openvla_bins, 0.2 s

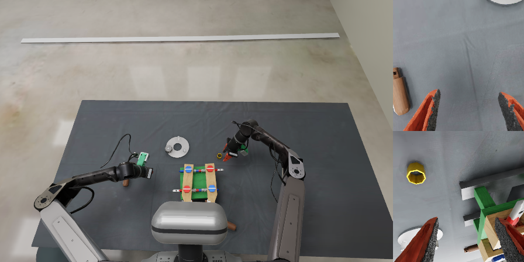R 146 124 1168, -38 63 67, -4 71 -70, 52. L -253 201 1119, 13 15 98, 97 20 -16, 54. Camera 1212, -2 -50 -87

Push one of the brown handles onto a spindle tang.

127 128 128 134 130 121 135 122 129 130 128 125 124 142
